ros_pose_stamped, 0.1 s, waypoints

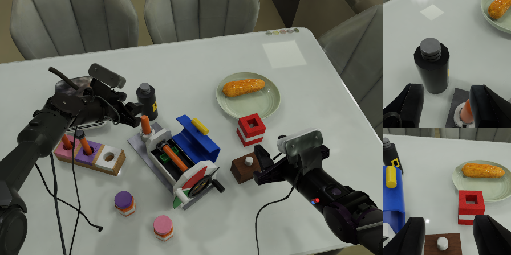R 330 -215 182, 88 21 -42, 23 -97 0, 41. L 530 76 147, 58 -55 -61, -70 -71 -3, 38. Camera 13 7 743, 57 -9 -82, -16 -99 0
right_pose: {position: {x: 0.3298, y: -0.2153, z: 0.1823}, orientation: {x: -0.838, y: -0.097, z: -0.533, w: 0.064}}
right_gripper: {position: 0.0414}
left_pose: {position: {x: 0.5301, y: 0.0763, z: 0.1470}, orientation: {x: 0.826, y: -0.347, z: 0.415, w: 0.157}}
left_gripper: {position: 0.0384}

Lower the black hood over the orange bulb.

right_pose: {position: {x: 0.3300, y: -0.2152, z: 0.1819}, orientation: {x: -0.838, y: -0.093, z: -0.533, w: 0.063}}
right_gripper: {position: 0.0422}
left_pose: {position: {x: 0.5584, y: 0.0663, z: 0.1465}, orientation: {x: 0.833, y: -0.233, z: 0.480, w: 0.146}}
left_gripper: {position: 0.0391}
